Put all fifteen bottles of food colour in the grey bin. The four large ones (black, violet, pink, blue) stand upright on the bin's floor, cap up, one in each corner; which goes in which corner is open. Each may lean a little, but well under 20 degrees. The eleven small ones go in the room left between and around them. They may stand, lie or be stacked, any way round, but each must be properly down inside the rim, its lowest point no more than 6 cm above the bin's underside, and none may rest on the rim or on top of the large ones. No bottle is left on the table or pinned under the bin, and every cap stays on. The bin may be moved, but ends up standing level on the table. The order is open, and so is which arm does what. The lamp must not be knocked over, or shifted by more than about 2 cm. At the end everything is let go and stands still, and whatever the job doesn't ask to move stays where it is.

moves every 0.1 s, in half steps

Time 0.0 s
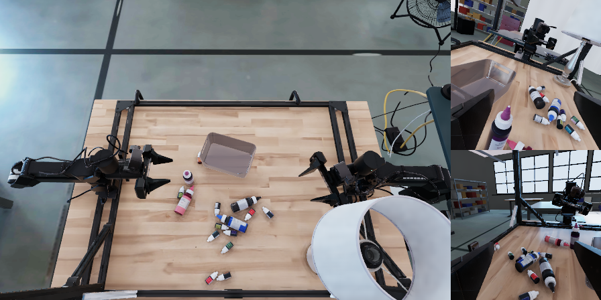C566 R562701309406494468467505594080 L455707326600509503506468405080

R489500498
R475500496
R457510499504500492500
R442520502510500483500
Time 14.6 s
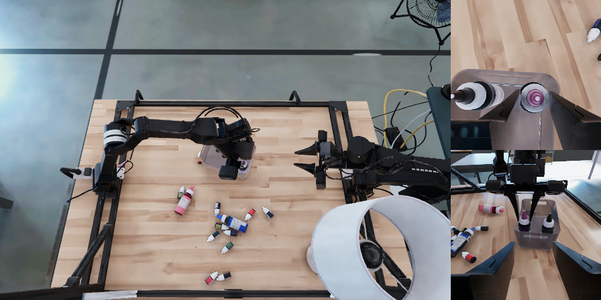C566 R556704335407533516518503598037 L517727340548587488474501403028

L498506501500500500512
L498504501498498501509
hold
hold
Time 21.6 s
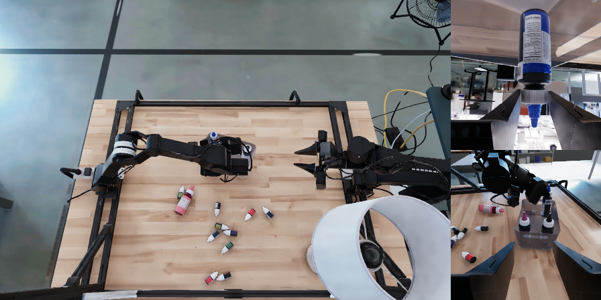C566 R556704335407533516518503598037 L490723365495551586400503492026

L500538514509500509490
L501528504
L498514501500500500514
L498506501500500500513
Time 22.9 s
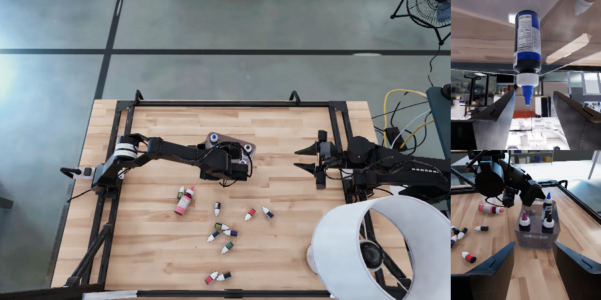C566 R556704335407533516518503598037 L487723359492559581400497493038

L465500420431508524500
L461508415419514528500
L463512411411522524500
L459516409412524521500
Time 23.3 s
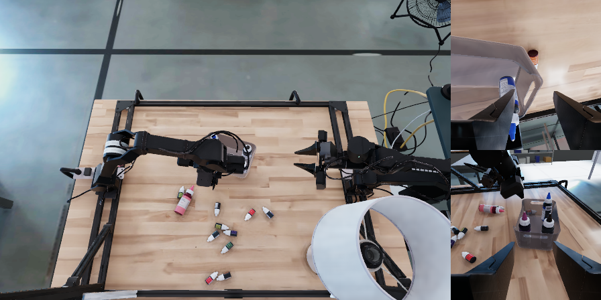C566 R556704335407533516518503598037 L480723342484591539403479510038

L462516409412526514500
L463516411409528511500
L466518418423524509500
L470520428437520508500
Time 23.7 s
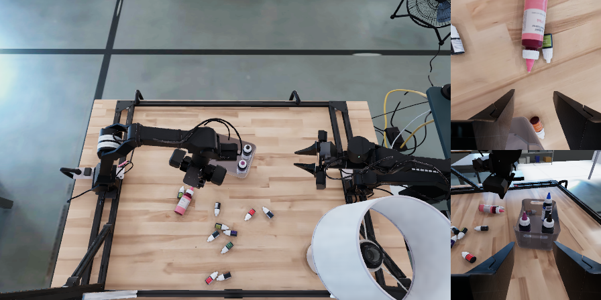C566 R556704335407533516518503598037 L473726326479597486408485536038

L476534449464512508500
L482542468482506506500
L491530487494502502500
L498510497
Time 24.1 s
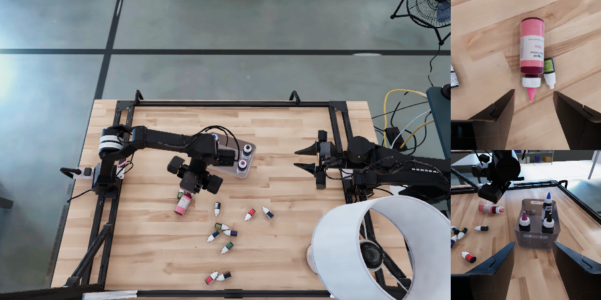C566 R556704335407533516518503598037 L470733321475594475410487542038

hold
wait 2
L496518498
L492538496
L489554495
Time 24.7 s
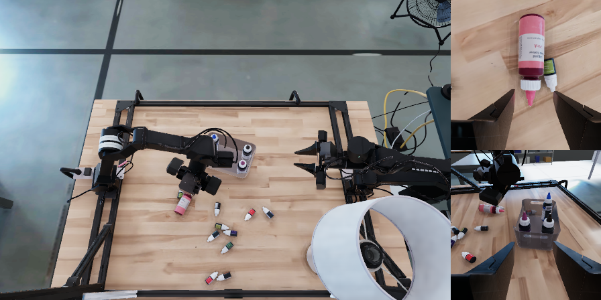C566 R556704335407533516518503598037 L468737321475594475410487542038

L488562494
L488552494
L495536496
L498516497501500502476
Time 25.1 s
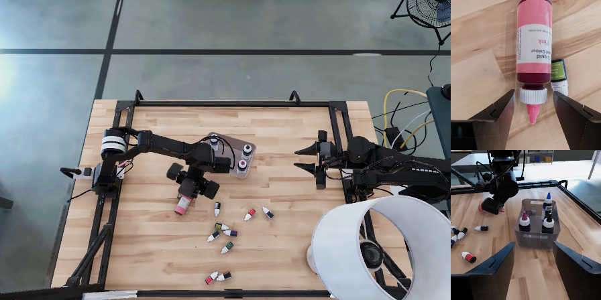C566 R556704335407533516518503598037 L467746320475594475410487542033

L499508498500502500476
L500502500500500500486
L500502500500500500488
L500502500500500500488
L500500500500500500488
L503476505502500499490
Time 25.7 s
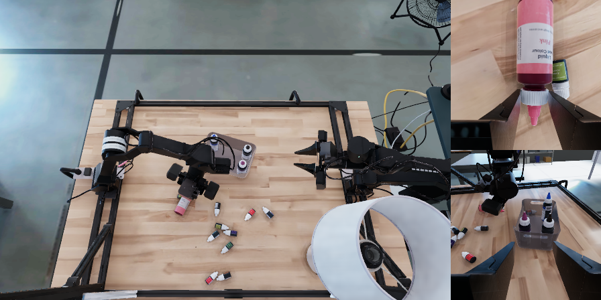C566 R556704335407533516518503598037 L467746319475594476410487542027

L508450514504500499490
L523416540523502488490
L534396562539502479490
L543390577563504467490
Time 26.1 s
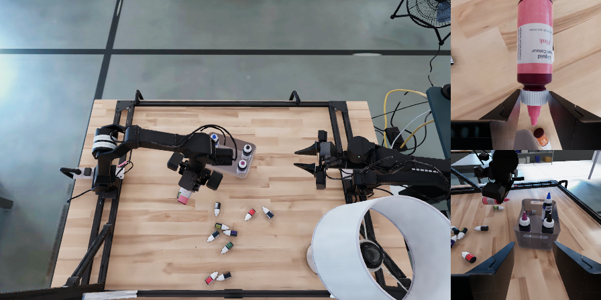C566 R556704335407533516518503598037 L472729328484599495410487541027

L543390585578502461490
L544398586585504457490
L547402587585504454490
L541428579583504455490
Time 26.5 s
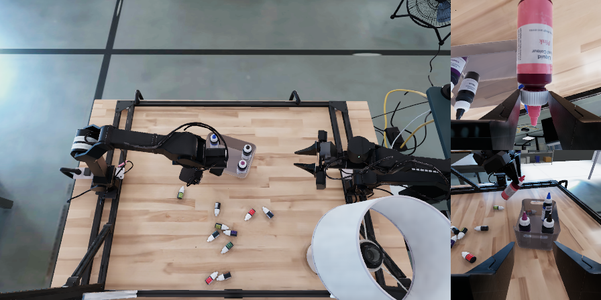C566 R556704335407533516518503598037 L480711344513586550408492538027

L536448568579504456490
L524476544559504465490
L516492526540504474490
L505500511519502489490
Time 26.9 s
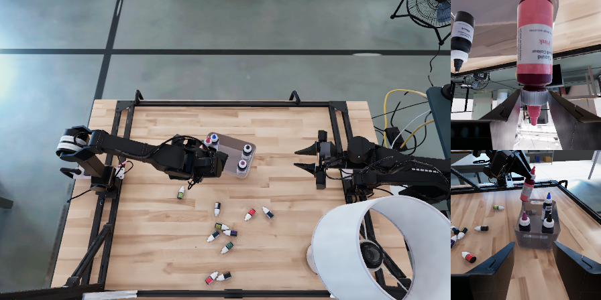C566 R556704335407533516518503598037 L485707352531558576408497540027

L501498502507500495490
L500496500
hold
hold
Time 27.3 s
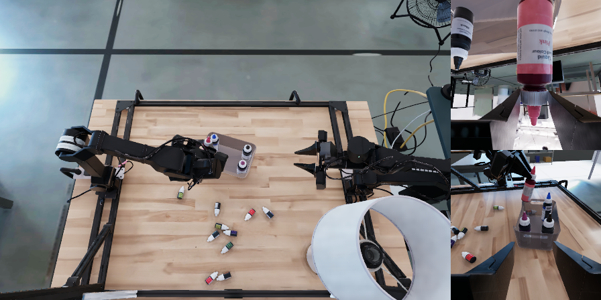C566 R556704335407533516518503598037 L485707352531556577408497540026

hold
hold
L508512511
L515524524503500498490
L516528523514502492490
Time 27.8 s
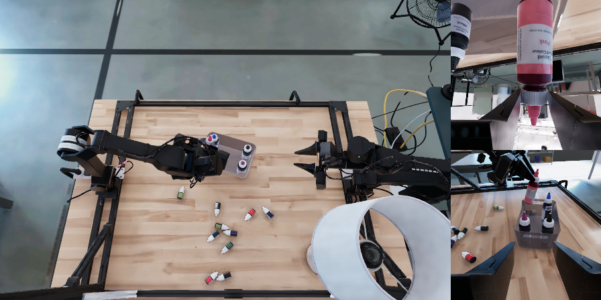C566 R556704335407533516518503598037 L486710355532554578408498540026

L513524515521502488490
L497542490526504484490
L482560468529504482490
L481566467519504489490
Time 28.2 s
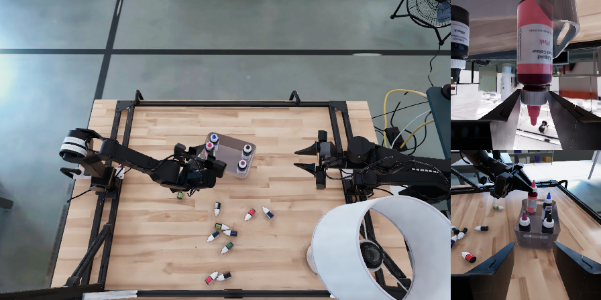C566 R556704335407533516518503598037 L485719352540536584410501543026

L487560482508502494490
L494544495
L498532497
L502514499502500499514
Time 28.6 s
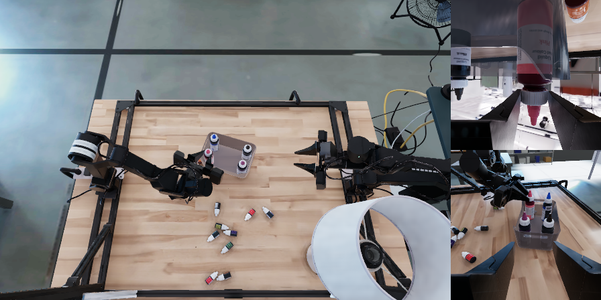C566 R556704335407533516518503598037 L484727350541534585410501543027

L499508498501500502512
L500502500500500500509
hold
hold
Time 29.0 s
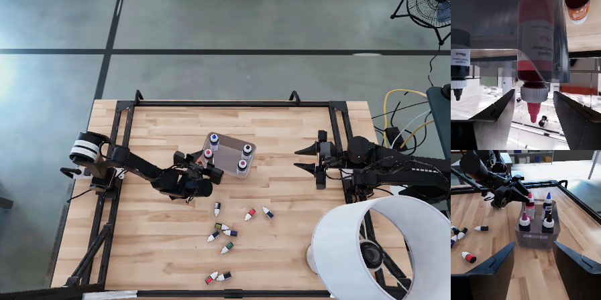C566 R556704335407533516518503598037 L484727351541533585410501543037

hold
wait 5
L495488486
L492476469
L492476437495502503500
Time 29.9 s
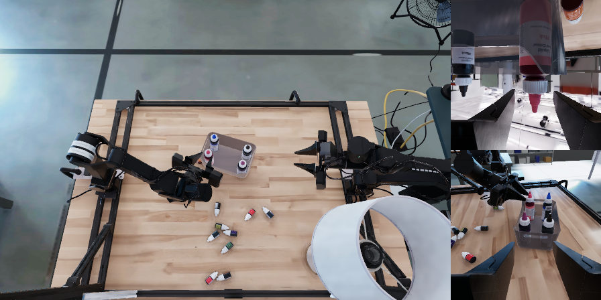C566 R556704335407533516518503598037 L483725346541534585410500543037

L492484417492504506500
L494492391483510510500
L496498380478512513500
L499502371472514515500
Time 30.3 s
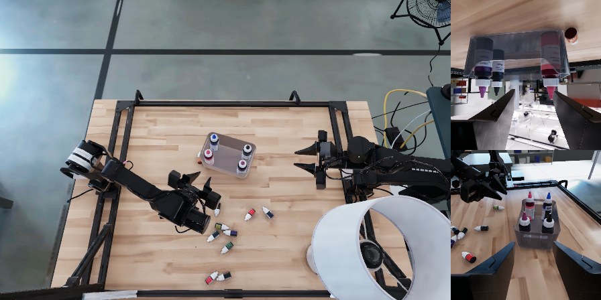C566 R556704335407533516518503598037 L482723324543547577413499549037

L499506368470516517500
L500508365470518517500
L498508366470516517500
L498508366470516517500
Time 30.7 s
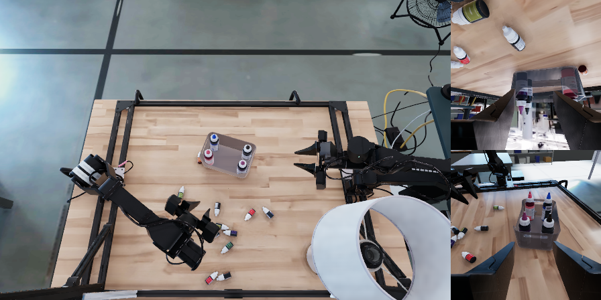C566 R556704335407533516518503598037 L482725298545566560419501559037

L500510365472518515500
L501510367470520514500
L501510367470520514500
L501512367469520515500
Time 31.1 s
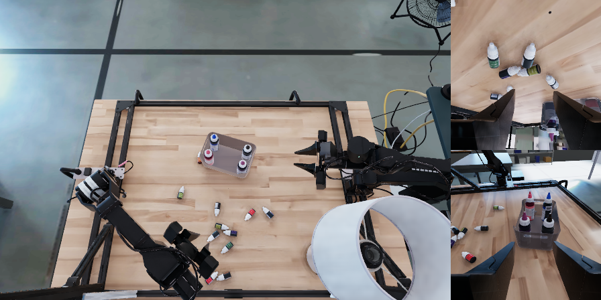C566 R556704335407533516518503598037 L482727271544581539427506568037

L501514367469520515500
L504520374474516511500
L506524380480512507500
L509534423491508504500
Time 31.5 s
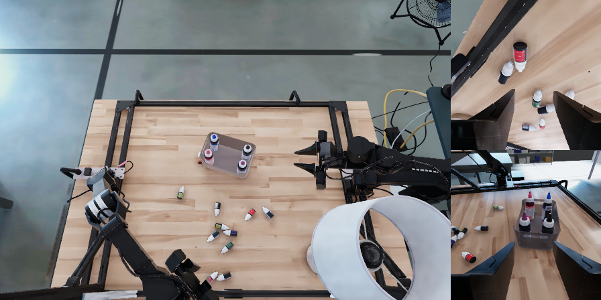C566 R556704335407533516518503598037 L483732247540589521434512574037

L509540457494504502500
L508524484
L504508495
hold
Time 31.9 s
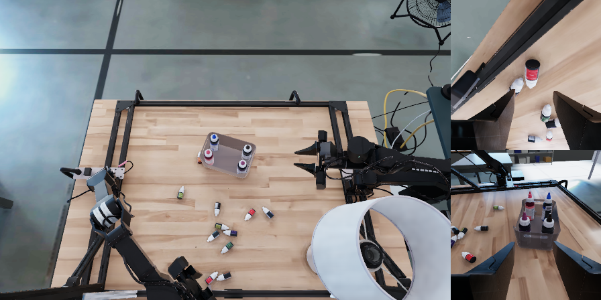C566 R556704335407533516518503598037 L484737244540590520434513574037

hold
hold
L506514501
L510530500
L512544503
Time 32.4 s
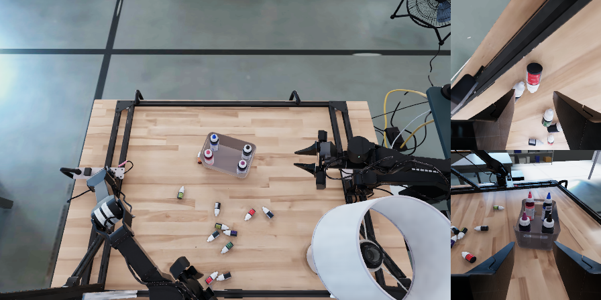C566 R556704335407533516518503598037 L485740244540590519434514574037

L512550503
L512542503
L508530501
L503514500502500499471
